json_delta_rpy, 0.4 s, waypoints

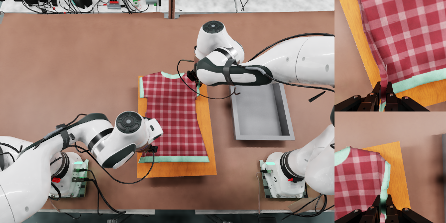R 378 -124 169, -6 -1 -100, -12 -99 2, 12. L 58 129 165, -4 -1 -100, -28 -96 2, 12. Camera -89 22 1038, 35 1 -94, 0 -100 -1

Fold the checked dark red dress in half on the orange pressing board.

{"right": {"position": {"x": 3.6, "y": 39.8, "z": -3.3}, "rotation": {"roll": -7.9, "pitch": 3.7, "yaw": 0.1}, "grip": 0.00}, "left": {"position": {"x": 8.4, "y": -36.3, "z": 0.3}, "rotation": {"roll": 9.8, "pitch": -2.5, "yaw": -0.2}, "grip": 0.00}}
